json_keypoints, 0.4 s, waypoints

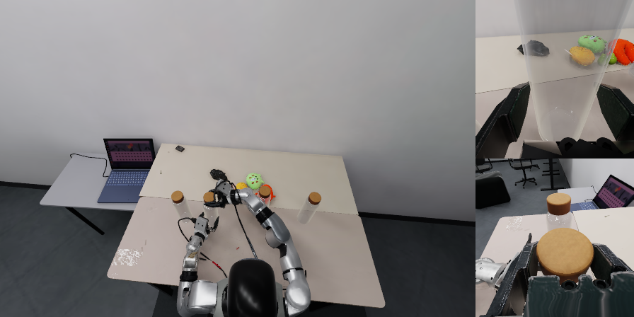R 343 182 232, 4 94 -35, 100 -5 -3, 49. L 337 181 82, 95 -29 -15, -29 -96 0, 63. Camera -86 37 1017, 64 3 -77, 6 -100 0
{"right": {"points": [337.8, 69.3, 273.9, 308.3, 183.5, 233.2, 376.8, 179.8, 230.8]}, "left": {"points": [222.9, 215.1, 100.4, 324.6, 141.3, 82.3, 348.4, 220.4, 82.3]}}

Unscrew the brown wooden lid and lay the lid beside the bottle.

{"right": {"points": [336.3, 70.8, 280.1, 328.4, 183.7, 238.3, 354.2, 182.4, 237.9]}, "left": {"points": [222.9, 215.1, 100.4, 330.5, 160.8, 82.3, 342.6, 200.9, 82.3]}}
